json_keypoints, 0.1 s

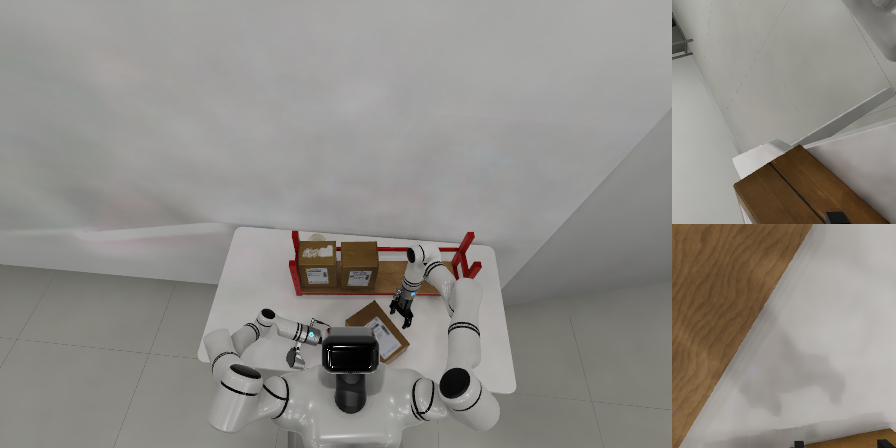R 317 -187 70, -30 11 -95, -82 -54 20, 62. L 212 -17 57, -13 -88 -45, 50 33 -80, 0. Camera -113 19 1331, 55 2 -83, 1 -100 -1
{"right": {"points": [352.7, -199.7, 183.6, 350.7, -164.7, 61.7, 283.4, -208.9, 77.7]}, "left": {"points": [227.1, 89.1, 110.3, 216.5, -13.8, 48.6, 206.6, -20.4, 64.6]}}

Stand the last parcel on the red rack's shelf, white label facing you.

{"right": {"points": [350.0, -191.7, 183.5, 347.5, -156.8, 61.6, 280.8, -201.7, 77.7]}, "left": {"points": [228.9, 84.0, 110.9, 218.0, -18.2, 48.1, 208.1, -25.0, 64.1]}}
